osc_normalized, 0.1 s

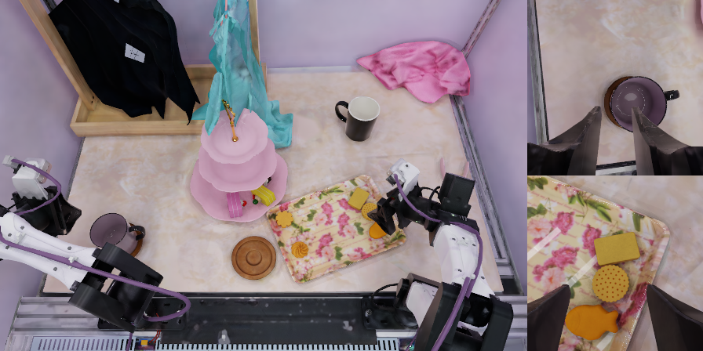R 241 -265 80, 62 62 -48, 70 -71 -1, 73. L 175 432 206, 79 -13 -60, -11 -99 8, 29. Camera -180 -23 954, 50 4 -86, 1 -100 -5

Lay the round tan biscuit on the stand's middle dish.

[0.047, 0.003, -0.028, -0.016, -0.048, -0.012, -0.56, 0.000, 0.000, 0.000, 0.000, 0.000, 0.000, 0.32]
